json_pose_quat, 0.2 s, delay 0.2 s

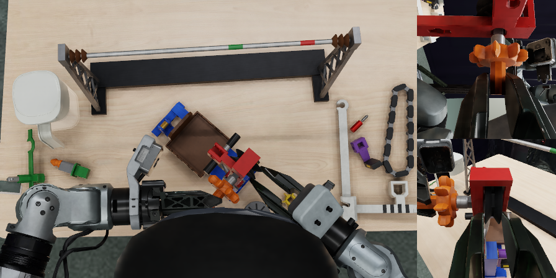R 172 -50 200, 63 73 -25, 76 -65 -2, 14. L 140 14 199, 7 -100 -3, 0 -3 100, 13. Camera 109 20 821, 18 0 -98, 2 -100 0
{"right": {"position": [0.172, -0.050, 0.200], "rotation": [0.260, -0.722, -0.324, -0.553], "gripper": 0.014}, "left": {"position": [0.140, 0.014, 0.199], "rotation": [0.697, 0.716, 0.023, 0.024], "gripper": 0.013}}

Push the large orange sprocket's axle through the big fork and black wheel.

{"right": {"position": [0.173, -0.050, 0.201], "rotation": [0.259, -0.722, -0.324, -0.554], "gripper": 0.000}, "left": {"position": [0.146, 0.010, 0.200], "rotation": [0.697, 0.716, 0.024, 0.026], "gripper": 0.000}}
